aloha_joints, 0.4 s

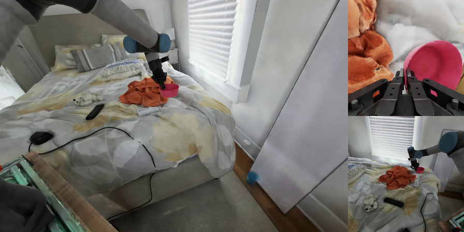R joints -175 -40 69 -113 -107 14, 734 127 123, -8 -30 -95, -13 -94 31, 4. Camera 126 -375 452, 66 48 -58, 53 -84 -8
[-3.053, -0.690, 1.203, -1.977, -1.867, 0.244, 0.04]

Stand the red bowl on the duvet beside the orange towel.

[-3.097, -0.531, 1.107, -2.069, -1.863, 0.406, 0.00]
